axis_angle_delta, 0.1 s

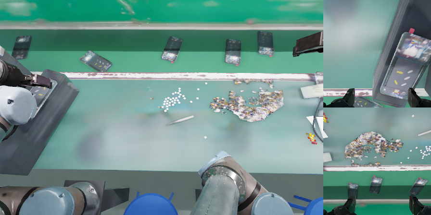R 373 -370 427, 50 -2 -87, 1 100 -1, 87. L 388 442 229, 33 0 -94, 0 100 0, 88. Camera 71 -16 754, 41 2 -91, 2 -100 -1

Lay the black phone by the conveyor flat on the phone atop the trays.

left position: 6.1 -0.8 -1.0; rotation: -0.39 -0.01 0.92 10.2
